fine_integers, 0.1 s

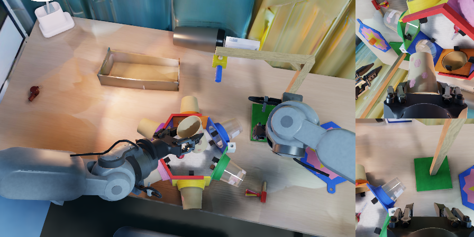R 515 -187 173, 31 0 -95, -1 -100 0, 45. L 489 15 184, 66 -54 -53, 32 84 -44, 63. Camera 120 -13 1089, 40 7 -91, 18 -98 0
51513,-18692,17315,31015,-155,4884,4461,48871,1516,18361,1461,22063,-7117,6333

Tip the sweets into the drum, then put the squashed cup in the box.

51522,-18702,17318,31025,-157,4878,4376,48883,898,18178,1394,22110,-7215,2228
